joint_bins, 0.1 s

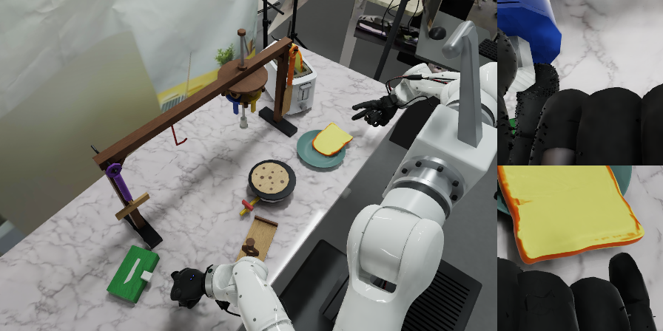R joints -149 -39 124 -112 94 44 -17, 300 -409 115, 94 30 -17, 17 3 98, 30, tips 16 -133 209, 29 -159 195, 12 -122 113, 25 -126 115, 25 -115 98. L joints 115 -29 -76 -112 42 48 -12, 360 410 56, 17 -21 -96, 69 72 -4, 14, tips -7 154 186, 2 164 189, -8 130 109, -4 126 98, 9 126 85. Camera 41 551 1052, 36 -46 -81, -79 -61 0

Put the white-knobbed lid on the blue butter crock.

128 128 128 128 128 128 128 82 128 128 128 128 128 128 128 128 128 128 128 128 128 128 128 129 126 125 128 131 125 126 94 128 128 128 128 129 128 128 128 128 128 128 128 128 128 128
